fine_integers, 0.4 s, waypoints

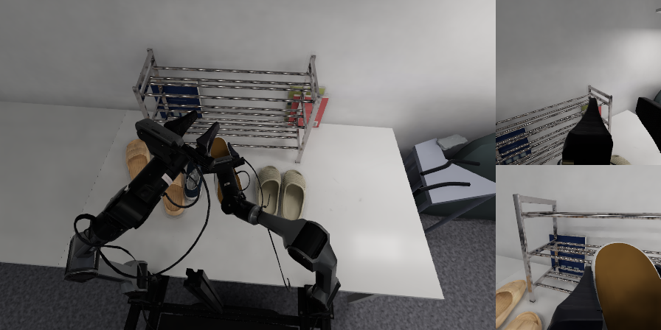R 406 76 300, 94 34 3, 33 -94 3, 68. L 234 61 624, 88 -47 8, -47 -88 -6, 50. Camera -134 -47 1042, 54 2 -84, 6 -100 2
40581,7593,29987,-20063,-3800,-20857,6826,23443,6141,62387,18707,-5261,20488,5012

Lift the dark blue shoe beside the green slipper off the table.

40445,7014,27526,-20692,-4252,-19721,2863,23444,6145,62389,18692,-5246,20491,4964
